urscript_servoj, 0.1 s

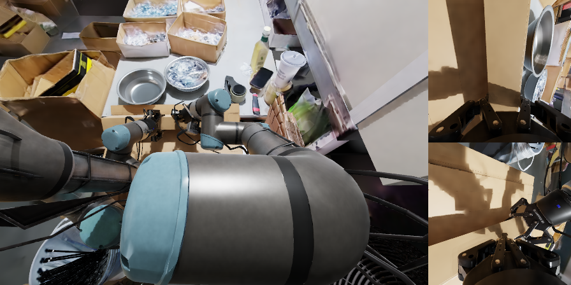R joints 85 -91 140 -155 -52 7, 424 41 97, 27 59 -76, 1 79 62, 0. L joints 54 -79 157 -211 -80 64, 443 116 56, 64 -27 -72, 74 -1 67, 66. Camera -8 -88 754, 43 -5 -90, -5 -100 3
servoj([1.4896, -1.5884, 2.4505, -2.7120, -0.9155, 0.1208]) # right
rq_move(255) # right
servoj([0.9387, -1.3765, 2.7321, -3.6794, -1.4042, 1.1211]) # left
rq_move(63) # left

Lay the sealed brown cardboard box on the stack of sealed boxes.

servoj([1.4866, -1.5901, 2.4488, -2.7064, -0.9190, 0.1196]) # right
servoj([0.9375, -1.3778, 2.7330, -3.6778, -1.4030, 1.1197]) # left
rq_move(183) # left
